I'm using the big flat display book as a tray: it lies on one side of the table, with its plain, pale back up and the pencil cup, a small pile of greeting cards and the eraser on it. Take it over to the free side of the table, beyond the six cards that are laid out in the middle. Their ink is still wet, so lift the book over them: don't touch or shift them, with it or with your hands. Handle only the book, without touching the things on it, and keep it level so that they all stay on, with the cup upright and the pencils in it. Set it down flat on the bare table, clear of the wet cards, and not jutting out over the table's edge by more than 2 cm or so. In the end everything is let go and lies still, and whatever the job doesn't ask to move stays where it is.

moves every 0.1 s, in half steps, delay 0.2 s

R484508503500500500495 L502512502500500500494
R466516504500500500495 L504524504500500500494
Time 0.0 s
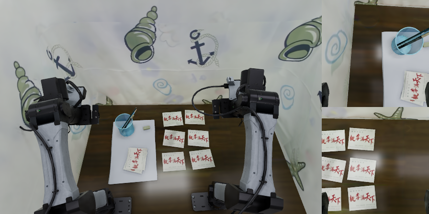C556 R558654348496588548600501505098 L422653342497587548600500505098

R440530507498500502488 L508542506498500498487
R422534508498504502490 L514550505500502498489
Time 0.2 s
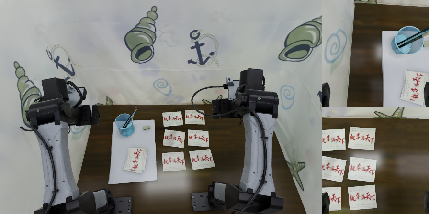C556 R556655349496588547600502506095 L422654342498588547600500506094

R408544507494506504484 L518560505496504494482
R402550509492510506488 L520568507493504490487
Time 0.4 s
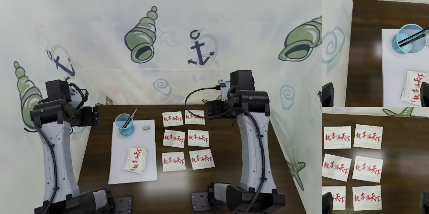C556 R550659350493589545600503509086 L422659343498589546600499506086

R400558511486510509482 L523572509489506487481
R399566516482510509488 L527576509487506483487
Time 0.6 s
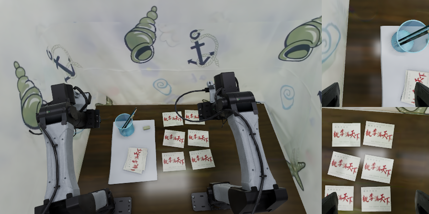C556 R541663350491590543599504512076 L423665344500590544600498505074

R399574518479510511483 L527578513485508481481
R397576516477508513488 L527584515483510477487
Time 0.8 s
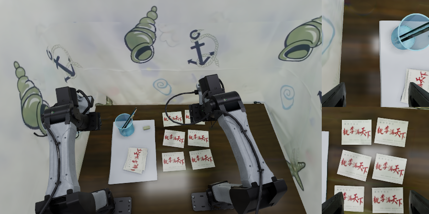C556 R532668351489591539599506512064 L424672344502592540600496505061

R397576514475508513482 L527584513483510477481
R392578512473506516488 L525584511483510477486
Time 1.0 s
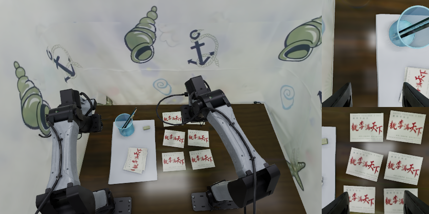C556 R523674352488593533599509512053 L425679344506593535600491505049

R390580510475504517490 L523582511483510477488
R390582510475502517495 L523582511485512477495
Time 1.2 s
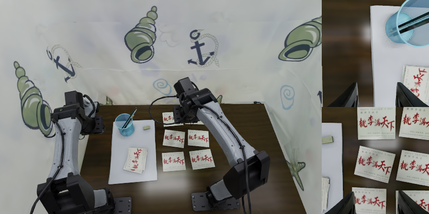C556 R515681354486595527599512510041 L427686345512595529599486504036

R394584506477500515500 L521584509487510479500
R396590504477500515500 L516584507489508481500
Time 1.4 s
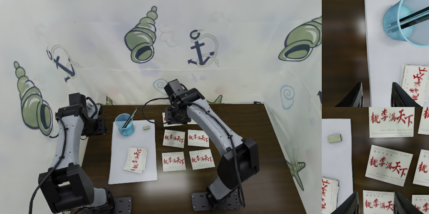C556 R506688355483596521598516510035 L428693346517596523598481503029

R400592503481500513500 L514582503491506484500
R406598501483502511500 L512584499493506488500
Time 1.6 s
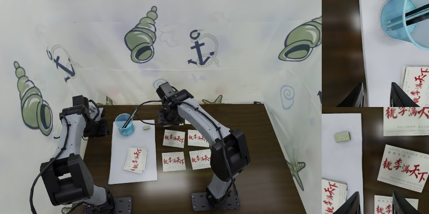C556 R498696357480597515598519509034 L429701346522596518597477502028

R434600494484502505500 L512574493491504488500
R459598488484502501500 L511568487485504489500
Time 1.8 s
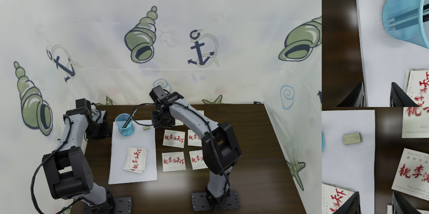C556 R490704358476597511597523509034 L430708347525596515597474502028

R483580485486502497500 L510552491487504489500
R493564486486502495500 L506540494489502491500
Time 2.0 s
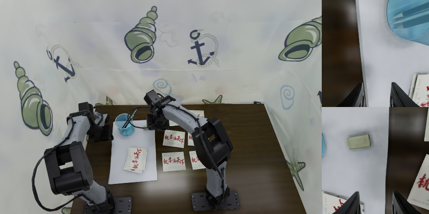C556 R485712358475597508597524508034 L431715346527596511596473503028

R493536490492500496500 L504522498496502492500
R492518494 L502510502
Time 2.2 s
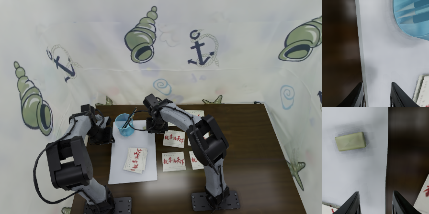C556 R484719357477597504597523506034 L431719345529596506596471504028

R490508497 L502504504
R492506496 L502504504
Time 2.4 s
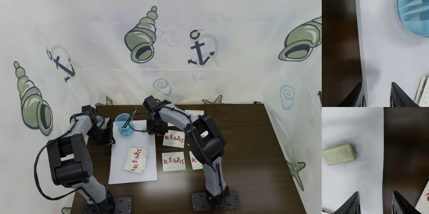C556 R484722356479598502598521505034 L431721344529595504595470504028

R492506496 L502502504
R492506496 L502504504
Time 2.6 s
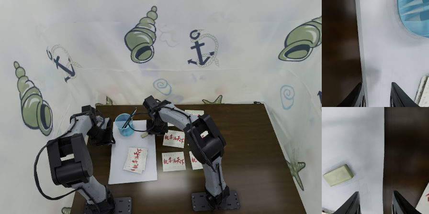C556 R484722356478598502598521506034 L431721344530595504595470504028

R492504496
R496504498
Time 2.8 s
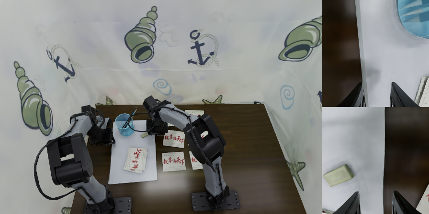C556 R484722356478598502597522506034 L431721345530595505595470504028

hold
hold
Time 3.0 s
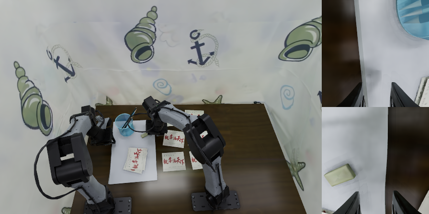C556 R484722356478598502597522506034 L432721345531595505595469504028

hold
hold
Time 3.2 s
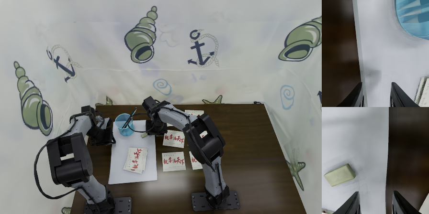C556 R483722356478598501597522506034 L432721345532595505595468503028

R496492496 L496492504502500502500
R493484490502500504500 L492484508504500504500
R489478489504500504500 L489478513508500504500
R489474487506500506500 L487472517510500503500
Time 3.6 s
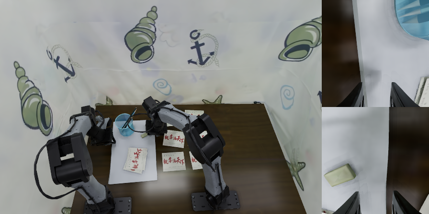C556 R483723355478598501597522506034 L432721345532595505595468503028

R493482490504500504500 L491486513504500504500
R500494494500502500500 L494500508498500502500
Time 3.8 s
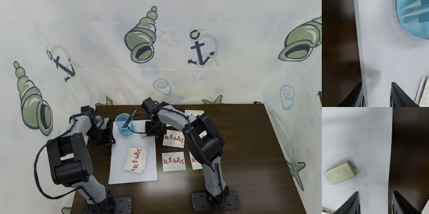C556 R482723354478598500597522506034 L431721345532595506595468503028

R502492500 L496500508
R500490500 L497498510
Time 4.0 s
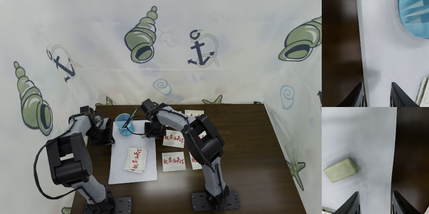C556 R482724353478598500597522506034 L431721345532595506595468504028

R500490500 L495490512
R500490500 L495488512
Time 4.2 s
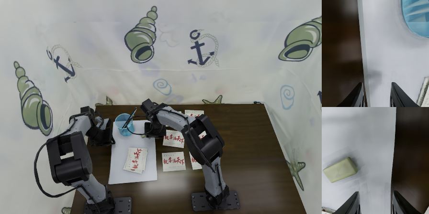C556 R482724353478598500597522505034 L431722344532595504595468504028

R500490500 L495488512
R500490500 L495488512
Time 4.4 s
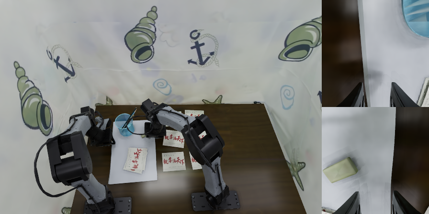C556 R482724353478598500597522505034 L431722344532595504595468504028

R500490500 L495488512
R500490500 L496492508
R500490502 L498496504
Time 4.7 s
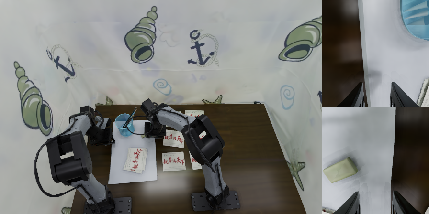C556 R482724353478598500597522505034 L431722345532595505595468504028

R500490502
R500490502
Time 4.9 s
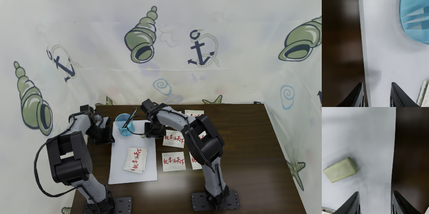C556 R482724353478598500597522505034 L430721346531595506595468503028

R500490502
R500490502
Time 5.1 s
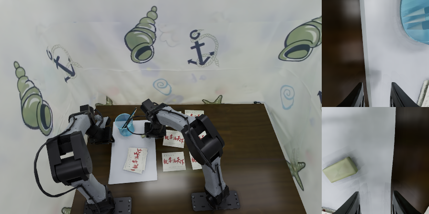C556 R482724353478598500598522505034 L430721346531595506595469503028

R500492502
R500496502
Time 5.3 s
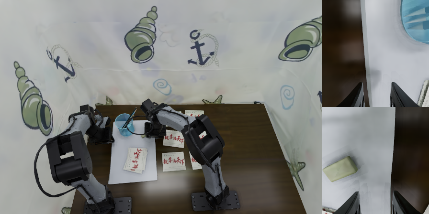C556 R482723353478598500597522505034 L430721346531595506595469503028

hold
hold
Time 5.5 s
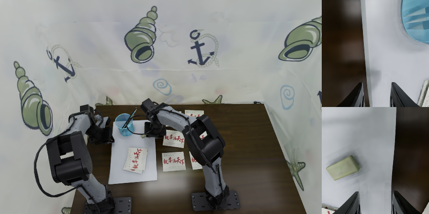C556 R482723353478597501597522505034 L430721346531595506595469504028

hold
R502514500498500498500 L500510496496500498500
R506526498496500494500 L500522492492500496500
R508534496494500492500 L501530490488500497500
R510544493491500490500 L503534488486502497500
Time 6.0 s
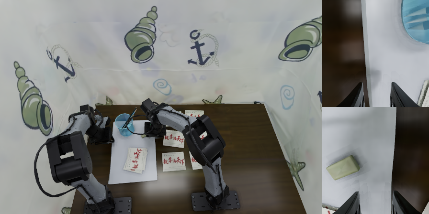C556 R482723353478597501597522505034 L430721346531595505595469504028

R510554491489500489500 L503532488488502497500
R511562489487500487500 L503532488488500497500
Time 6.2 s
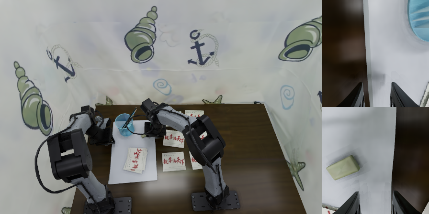C556 R482723353478598501597522505034 L430724345532595502595468505028

R511552489489500489500 L504522492492500496500
R508540494492500492500 L503518490492502498500
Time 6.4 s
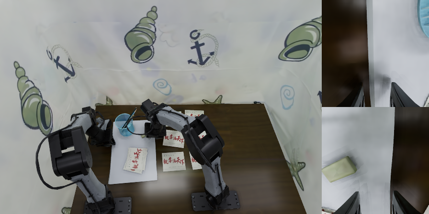C556 R482725352479598499598521505034 L430726344533595499594468506028

R508530496494500494500 L503518488494502498500
R508530496494500494500 L503518488494500498500
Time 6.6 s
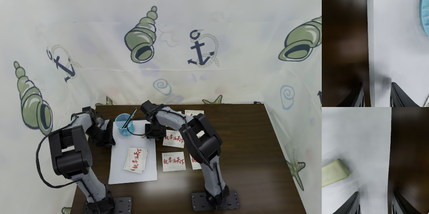C556 R483727352480598497598520504034 L430726344533594498594467507028

R508530494494500494500 L503518488494500498500
R508530494494500494500 L503518488494500498500
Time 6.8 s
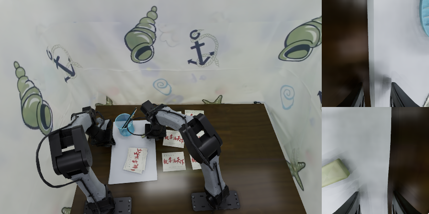C556 R483727352481598497598520504034 L430726344533594497594467507028

R506526496494500494500 L503518488494500498500
R506526496494500494500 L503518488494500498500
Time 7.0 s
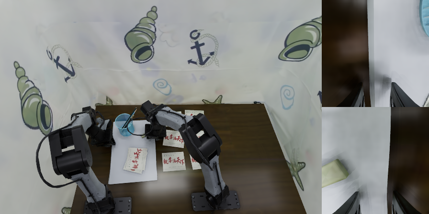C556 R483727352481598497598519504034 L430726344533594497594467507028

R506526496496500494500 L503518488494500498500
R506526496496500494500 L503518488494500498500
R506526496496500494500 L503518488494500498500
R506526496496500494500 L503518488494500498500
R506526496496500494500 L503518488494500498500
R506526496496500494500 L503518488494500498500
R506526496496500494500 L503518488494500498500
R506526496496500494500 L503518488494500498500
R498522496496498498500 L510516491496500494500
R492518496496498502500 L516514493497500490500
R486516497496498506500 L520512495497500488500
R482514497496498508500 L524510497499500484500
R478512497496496508500 L526508497499500484500
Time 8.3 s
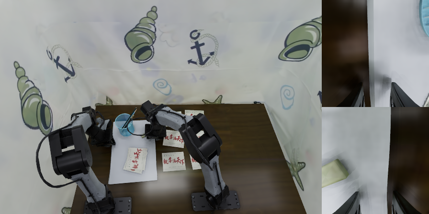C556 R483727352481598497598519504033 L431726345533594498594467507028

R478510493494496508500 L526506495499500484500
R473508491495496510500 L526506493499500486500
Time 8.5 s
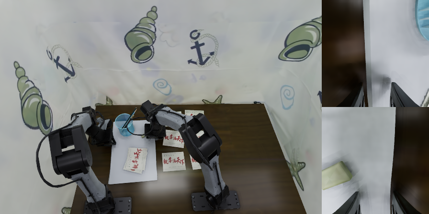C556 R482727352479598498598521505033 L431726345535594498593465507028

R475508491495496510500 L522506491497502488500
R475508491494496508500 L520506491497502490500
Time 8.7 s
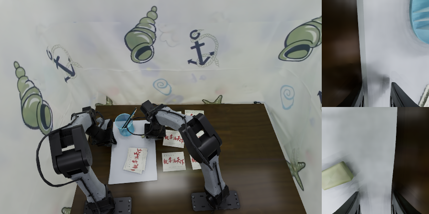C556 R482727353479598498598521505033 L432726345537593498593463507028

R475508491494496508500 L520506491497502490500
R475508491494496508500 L520506491497502490500
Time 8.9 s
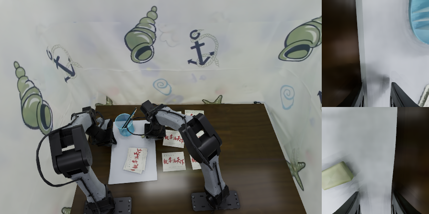C556 R482727353479598498598521505033 L432726345537593499593463507028

R475508491494496508500 L520506491497502490500
R475508491495496510500 L520506491497502490500
R476508493494496508500 L520506491497502490500
R475508491494496508500 L520506493499502490500
R475508491495496510500 L520506493499502490500
R475508491494496508500 L520506491497502490500
R475508491494496508500 L520506491497502490500
R475508491494496508500 L520506491497502490500
R475508491494496508500 L520506493499502490500
R462468492501494516500 L528474498507502486500
R448428493505492522500 L536442504515504483500
R440406493505492526500 L541422510517504481500
R432384498508490530500 L543402516521504479500
R428370504510492534500 L541396526523504479500
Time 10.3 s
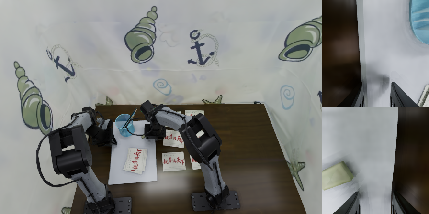C556 R482727351481598496598520505033 L433725344538593498592462507028

R428364502512492535500 L542396528523504479500
R444372503512492537500 L559402523521504477500
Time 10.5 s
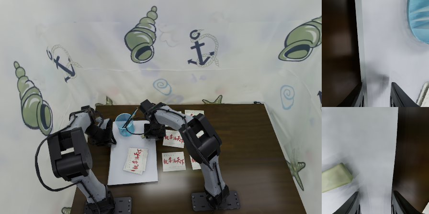C556 R482724351482598495598518505033 L433720344538592497592462508028

R460378504510492538500 L575408522521506477500
R490396499506492534500 L601414520519504475500
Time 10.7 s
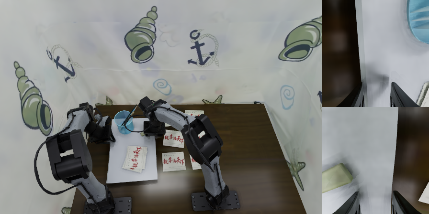C556 R482719352482598496598518505033 L433716344538593498592462507028

R510412495502490532500 L619416521519504475500
R532422496504488532500 L641428514515502473500
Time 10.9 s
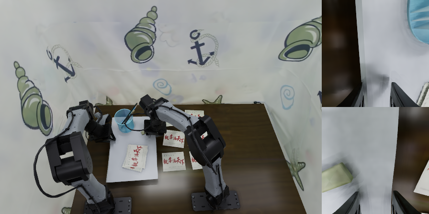C556 R484715352482598496598518504033 L435712345537593499593463506028

R546436491502486532500 L657438509512502471500
R561446489502486532500 L671444507510500469500
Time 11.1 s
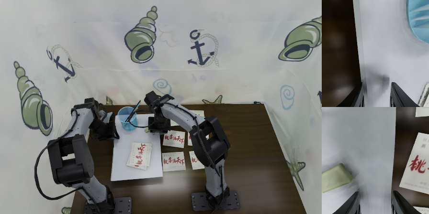C556 R490712353482598497598518503033 L440710345537593500593463504028

R567454488502484532500 L678448500508498469500
R569458488502482532500 L682454498502496470500
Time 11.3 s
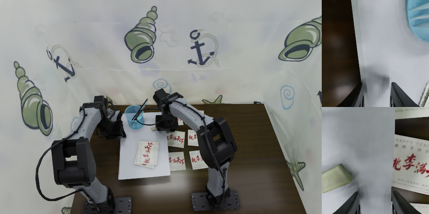C556 R499710354482598498598518503033 L450708347536593501593464502028

R570462492504480534500 L682460500498496472500
R566464494506480534500 L680460500498496472500
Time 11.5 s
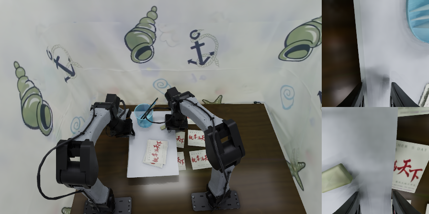C556 R510709354482598497598518501033 L461707348537593503593463501028

R566466494506480534500 L682458504498496472500
R564466504508480534500 L680452504500496472500
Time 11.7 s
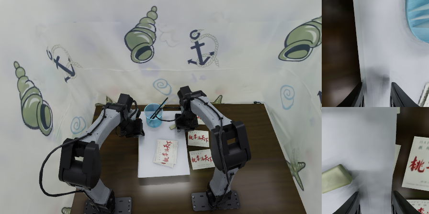C556 R522709355483598496598517501033 L472707348538593503593462501028

R563470515510480534500 L682446504502496472500
R563472517510482534500 L682444502502496470500
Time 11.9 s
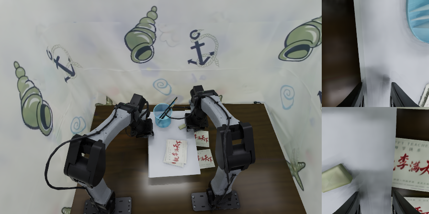C556 R533709355482598495598518501033 L483708348538592502592462503028

R565474518510482532500 L682442502502498468500
R565478520510482530500 L682438502502498466500
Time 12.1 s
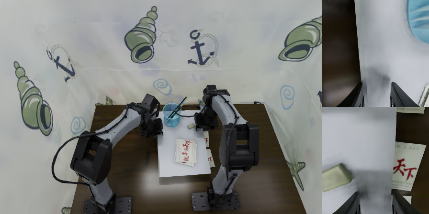C556 R544709355482598495598518502033 L494708349539592503592461504028

R569480520512482529500 L684436502504498466500
R569482522512482527500 L684432502506498466500
